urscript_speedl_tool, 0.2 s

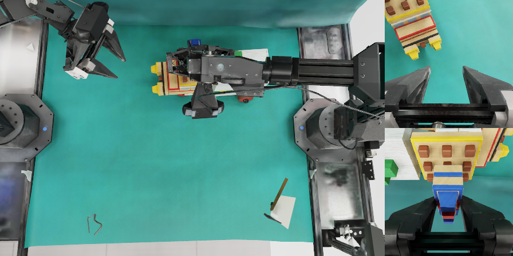R 40 618 296, -5 86 50, -100 -1 -9, 30. L -157 611 266, 60 75 -27, -33 -8 -94, 46. Camera 826, 5 98 18, 100 -5 0

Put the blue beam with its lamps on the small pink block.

speedl(in_tool([0.011, 0.000, 0.018, 0.02, 0.00, 0.00]), a=5) # right
rq_move(255) # right
speedl(in_tool([0.000, 0.000, 0.000, 0.00, 0.00, 0.00]), a=5) # left
rq_move(78) # left
